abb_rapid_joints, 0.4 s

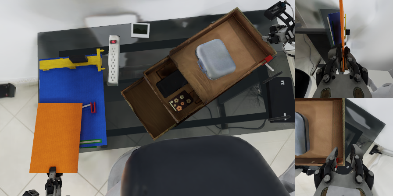R joints 17 -43 -55 -37 20 -44 30, 570 -511 191, 41 23 -88, 48 -88 0, 39. L joints -50 88 62 -73 -37 -50 -51, 133 426 61, 100 0 -9, 9 1 100, 4. Camera 185 28 1056, 20 -2 -98, -11 -99 0
T_ROB_R: MoveAbsJ [16.9,-42.9,-54.6,-37.2,19.5,-44.2,30.2], vmax, fine, tool0;
T_ROB_R: g_MoveTo 38.8;
T_ROB_L: MoveAbsJ [-50.3,87.5,61.6,-73.0,-36.8,-49.7,-50.6], vmax, fine, tool0;
T_ROB_L: g_MoveTo 4.2;

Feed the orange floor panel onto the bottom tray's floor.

T_ROB_R: g_MoveTo 40.5;
T_ROB_L: MoveAbsJ [-36.4,86.4,55.8,-103.6,-33.1,-33.4,-57.2], vmax, fine, tool0;
T_ROB_L: g_MoveTo 0.0;
